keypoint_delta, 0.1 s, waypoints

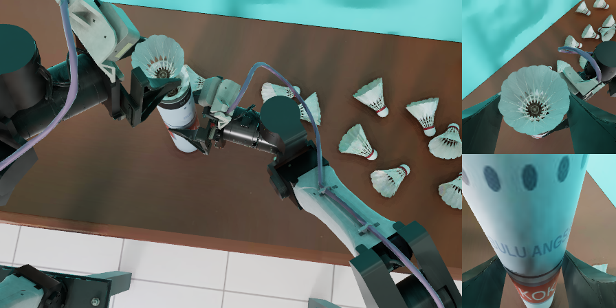R -87 782 233, -95 6 30, 30 0 95, 56. L -92 569 239, 78 28 55, 58 -2 -81, 64. Camera 961, 0 98 20, 100 0 0

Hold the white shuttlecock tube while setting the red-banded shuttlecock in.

R500500501501501503498501494 L502515494498497505503494497
